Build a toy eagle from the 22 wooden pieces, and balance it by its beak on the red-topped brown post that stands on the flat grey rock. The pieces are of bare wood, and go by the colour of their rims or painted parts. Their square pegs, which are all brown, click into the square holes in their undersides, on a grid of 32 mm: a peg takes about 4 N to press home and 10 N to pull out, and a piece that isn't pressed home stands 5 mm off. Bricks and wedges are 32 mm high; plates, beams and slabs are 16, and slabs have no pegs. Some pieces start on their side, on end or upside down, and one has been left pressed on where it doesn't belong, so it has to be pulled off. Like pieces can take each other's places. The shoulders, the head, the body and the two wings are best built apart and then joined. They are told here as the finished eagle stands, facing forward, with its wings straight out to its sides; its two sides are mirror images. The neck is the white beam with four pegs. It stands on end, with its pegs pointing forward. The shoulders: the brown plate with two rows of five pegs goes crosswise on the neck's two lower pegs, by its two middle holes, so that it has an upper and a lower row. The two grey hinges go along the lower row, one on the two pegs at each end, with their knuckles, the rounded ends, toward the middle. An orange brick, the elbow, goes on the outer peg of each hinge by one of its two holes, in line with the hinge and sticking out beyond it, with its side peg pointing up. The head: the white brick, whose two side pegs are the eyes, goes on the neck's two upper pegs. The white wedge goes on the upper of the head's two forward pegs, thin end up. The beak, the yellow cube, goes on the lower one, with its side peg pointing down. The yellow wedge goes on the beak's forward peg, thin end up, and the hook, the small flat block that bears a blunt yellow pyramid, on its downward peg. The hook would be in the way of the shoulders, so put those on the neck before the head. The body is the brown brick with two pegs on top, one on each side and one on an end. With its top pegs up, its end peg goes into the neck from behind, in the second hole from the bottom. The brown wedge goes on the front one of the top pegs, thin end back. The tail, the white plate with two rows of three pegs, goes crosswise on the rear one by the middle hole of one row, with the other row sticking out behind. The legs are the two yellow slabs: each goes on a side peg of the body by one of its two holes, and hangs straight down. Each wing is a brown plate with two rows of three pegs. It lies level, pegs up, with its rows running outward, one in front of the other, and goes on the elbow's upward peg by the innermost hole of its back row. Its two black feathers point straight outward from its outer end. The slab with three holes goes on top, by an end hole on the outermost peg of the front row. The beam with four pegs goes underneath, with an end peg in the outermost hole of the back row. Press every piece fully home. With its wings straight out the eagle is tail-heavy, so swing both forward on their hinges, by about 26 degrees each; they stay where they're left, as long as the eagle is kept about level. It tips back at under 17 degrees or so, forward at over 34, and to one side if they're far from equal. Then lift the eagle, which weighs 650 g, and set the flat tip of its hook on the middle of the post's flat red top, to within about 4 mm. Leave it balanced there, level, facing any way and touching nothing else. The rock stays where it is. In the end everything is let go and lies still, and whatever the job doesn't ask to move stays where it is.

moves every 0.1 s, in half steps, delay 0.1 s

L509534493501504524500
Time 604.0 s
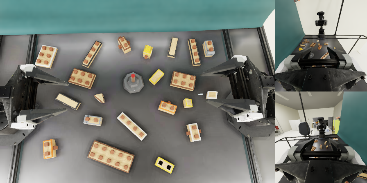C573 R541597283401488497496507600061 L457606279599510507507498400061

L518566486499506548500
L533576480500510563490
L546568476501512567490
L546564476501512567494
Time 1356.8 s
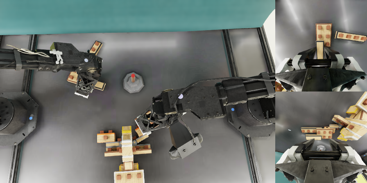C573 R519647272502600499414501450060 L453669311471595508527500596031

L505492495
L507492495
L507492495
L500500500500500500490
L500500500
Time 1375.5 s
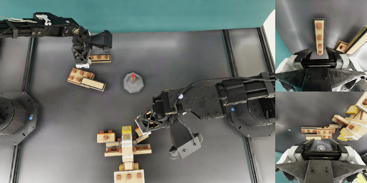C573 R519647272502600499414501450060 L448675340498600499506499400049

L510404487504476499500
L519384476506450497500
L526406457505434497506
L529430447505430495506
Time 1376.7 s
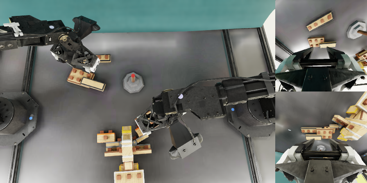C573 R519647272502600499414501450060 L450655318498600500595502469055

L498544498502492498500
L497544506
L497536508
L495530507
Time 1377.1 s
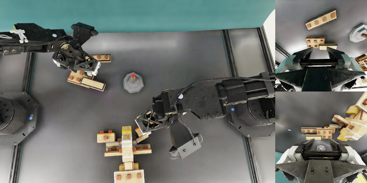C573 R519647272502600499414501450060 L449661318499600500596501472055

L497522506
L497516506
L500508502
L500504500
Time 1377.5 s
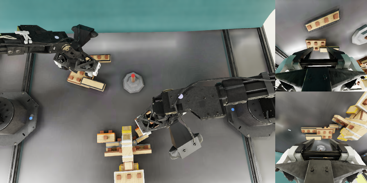C573 R519647272502600499414501450060 L449665319499600500596501473055

hold
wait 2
L497514506500504500500
L497524510498506500500
L497528510
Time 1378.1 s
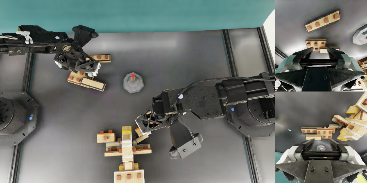C573 R519647272502600499414501450060 L449667320499600500596501471055

L497524506
L500520502
L502516502
L500512500
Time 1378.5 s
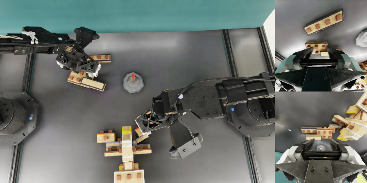C573 R519647272502600499414501450060 L448670321499600500596501471055

L500508498
hold
hold
hold
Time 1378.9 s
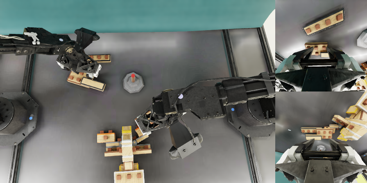C573 R519647272502600499414501450060 L448671321499600500596501470055

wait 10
L500500502500500500460
L500500502500500500460
L500502500500502500460
L500502502500500500460
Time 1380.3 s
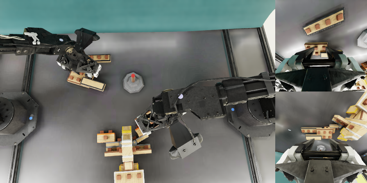C573 R519647272502600499414501450060 L448671321499600499596501471045

L502500500500500500460
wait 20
L504474503502508500490
L508450503502518502490
L520434513502542500490
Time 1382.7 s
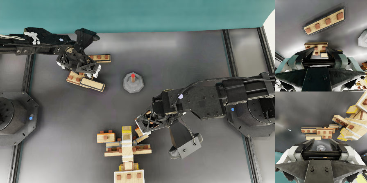C573 R519647272502600499414501450060 L448671321497600499595502468045

L536428519504564499490
L540442520506574501490
L544452520506578501490
L544462518504578503490
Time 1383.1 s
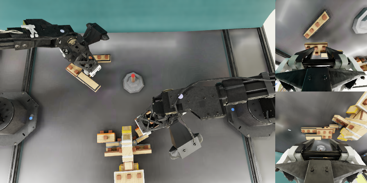C573 R519647272502600499414501450060 L451662324494600500576504435045

L542472516503578505490
L542472516503578505490
L544472514501578504490
L543472514501578504490
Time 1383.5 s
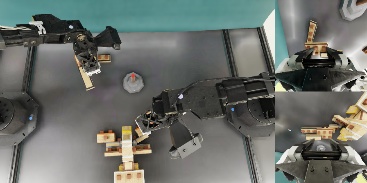C573 R519647272502600499414501450060 L457659327491600503535506406045

L542470516501578504490
L543470514499578504490
L541470512499578506490
L543468512499578506490
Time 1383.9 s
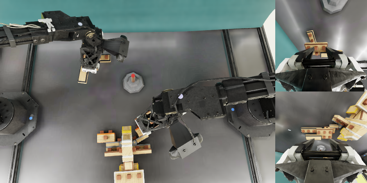C573 R519647272502600499414501450060 L462656329488599505485504401045

L539468511499576508490
L541468510499576508490
L541466510499578508490
L541466510497578508490
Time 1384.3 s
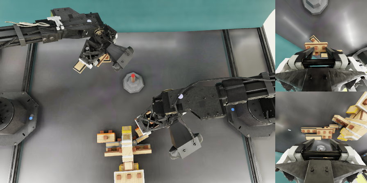C573 R519647272502600499414501450060 L467653332484598509435497424045

L539464509497576508490
L539466509497576510490
L539468507497576510490
L535474507497572510490
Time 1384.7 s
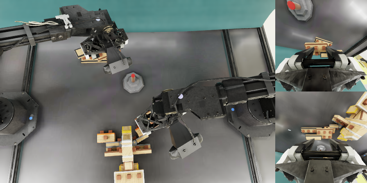C573 R519647272502600499414501450060 L471651334482598512410489458045

L536476505495566509490
L529504508497544506490
L525530511500524500490
L515536512502512498490
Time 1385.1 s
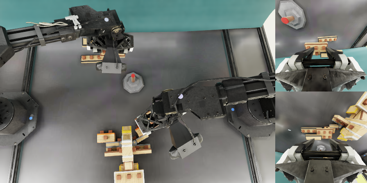C573 R519647272502600499414501450060 L476653336480597514402481493045

L507530511503506496490
L501524508
L497518510
L499508508
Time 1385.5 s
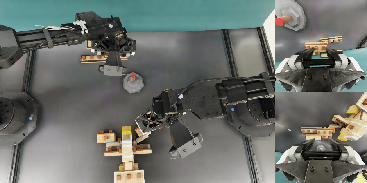C573 R519647272502600499414501450060 L477659337481597516402482495045

L495506505
L497498504
L498494502
L500490500
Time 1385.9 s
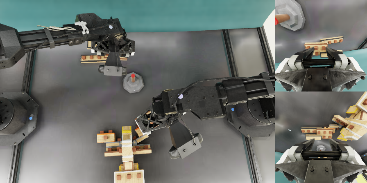C573 R519647272502600499414501450060 L476661338481597516402482495045

L500490500
L500492500
L500492500
L500492500
L500490498
L502488500
L500490502
L500490502
L498490500
L500488500
L500490500
L500488500
L500488500
L500490500
L500488500
L500490500
L500488502
L500490500
L500492500
L502490498
L502488498
L500488500
L498494502
L497500506500498498490
L497504506
L497502506
L495500505
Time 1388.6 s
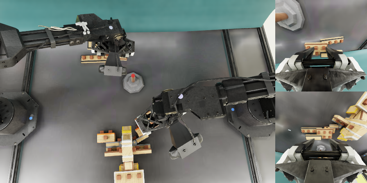C573 R519647272502600499414501450060 L476663339481597515402482495045

L497500504
L498500502
L500500502
L500498500
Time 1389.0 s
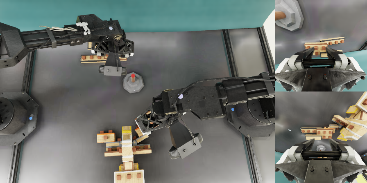C573 R519647272502600499414501450060 L476665339481597515402482495045

L500498500
L500498500
hold
L498496500
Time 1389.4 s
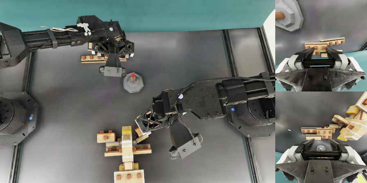C573 R519647272502600499414501450060 L475666339481597515402482495045

L500500500
hold
L498498500
L498496498
L498496498
L498492498
L498490498
L501490494
L499488496
L500484498
L500484498
L503482496
L503480496
L503480496
L502482498
L506480499
L506480501
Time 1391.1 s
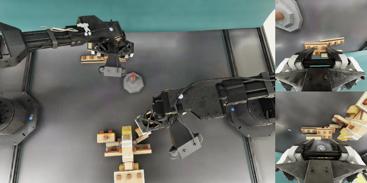C573 R519647272502600499414501450060 L475666339480597515402481495045

L503484506502498498490
L500488514503496496490
L502490516503496496490
L502492518503496496490
L497492520503494496490
L495490520503496496490
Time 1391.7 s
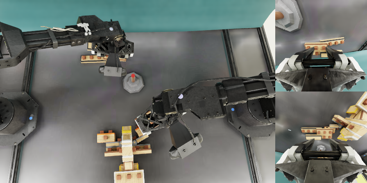C573 R519647272502600499414501450060 L475666339480597515402481495045

L492492517
L488488516
L484486516
L483488510
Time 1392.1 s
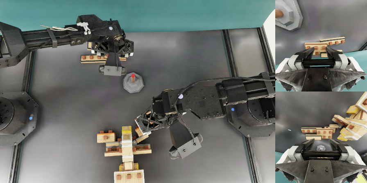C573 R519647272502600499414501450060 L475666340481597515402482494045

L484486512
L486486510498496498490
L486486512495496493490
L488484511493496491490
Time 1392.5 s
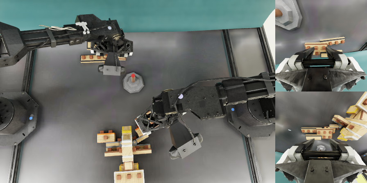C573 R519647272502600499414501450060 L474666340482597514402483494045

L488480513492494487490
L488486511490496486490
L493482507488496482490
L495482505488496482490
